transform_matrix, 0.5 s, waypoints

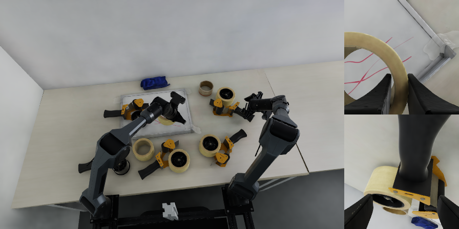R 417 -431 103, 50 35 -79, -74 65 -19, 73. L 378 -58 118, 24 -20 -95, -69 -73 -1, 17. Camera -114 -22 1001, 50 -3 -87, -9 -100 -2
right matrix: -0.447 -0.740 0.503 0.417 -0.681 0.646 0.345 -0.431 -0.580 -0.188 -0.792 0.103; gripper: 0.073
left matrix: 0.687 -0.687 0.236 0.378 -0.657 -0.726 -0.204 -0.058 0.312 -0.015 -0.950 0.118; gripper: 0.017

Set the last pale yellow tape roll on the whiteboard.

right matrix: -0.447 -0.740 0.503 0.417 -0.681 0.646 0.346 -0.431 -0.580 -0.188 -0.792 0.103
left matrix: 0.689 -0.687 0.231 0.377 -0.655 -0.726 -0.210 -0.063 0.312 -0.007 -0.950 0.078; gripper: 0.000
